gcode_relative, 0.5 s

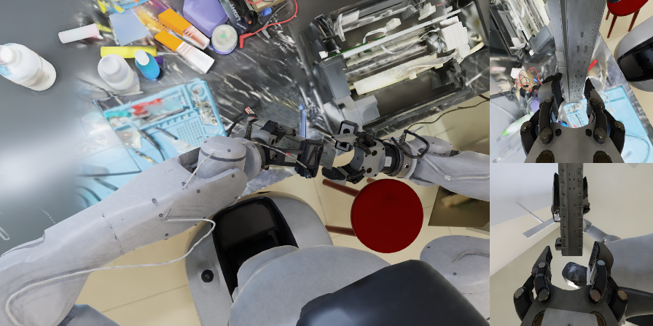R 253 -162 270, 38 90 20, -81 43 -39, 75. L 319 -91 210, 4 -63 -78, -82 43 -39, 39. Camera 332 79 1039, -4 -10 -99, -35 -93 10

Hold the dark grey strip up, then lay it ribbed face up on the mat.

T1 G91 G1 X-2.3 Y0.8 Z1.4 A1.0 B0.1 C-0.8 S33.5
T2 G91 G1 X0.4 Y0.1 Z0.0 A0.0 B0.0 C0.0 S0.0
